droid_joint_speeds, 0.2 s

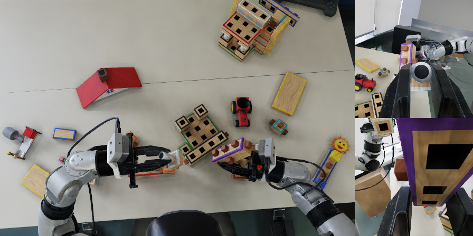R joints 8 -79 12 -20 84 -5 52, 218 -108 175, 32 95 4, 89 -29 -34, 31. L joints -32 50 9 -30 -84 53 -42, 210 26 275, 3 -100 6, -98 -2 19, 18. Camera 69 12 950, 31 -2 -95, -8 -100 0

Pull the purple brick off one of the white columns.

[0.15, -0.26, -0.24, 0.43, 0.26, 0.05, 0.09, 0.79, 0.00, 0.00, 0.00, 0.00, 0.00, 0.00, 0.00, 0.96]
